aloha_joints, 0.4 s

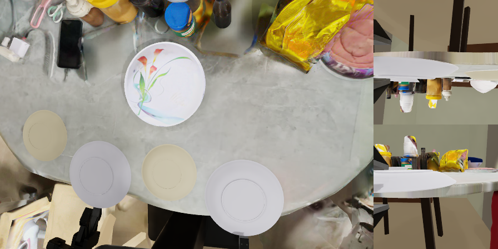R joints 58 -14 26 -66 -115 -17 81, -70 -240 10, 98 -2 -18, -18 0 -98, 47. L joints 60 18 -12 -74 100 -5 -69, -15 266 10, 97 -17 -18, 18 -4 98, 47. Camera 303 -205 712, -3 19 -98, -1 -98 -19
[1.052, 0.311, -0.208, -1.289, 1.743, -0.083, -1.210, 0.44, 1.011, -0.246, 0.457, -1.156, -2.015, -0.296, 1.406, 0.44]

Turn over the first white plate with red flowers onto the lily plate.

[1.041, 0.317, -0.213, -1.322, 1.746, -0.088, -1.171, 0.43, 0.994, -0.275, 0.488, -1.202, -2.035, -0.322, 1.378, 0.43]
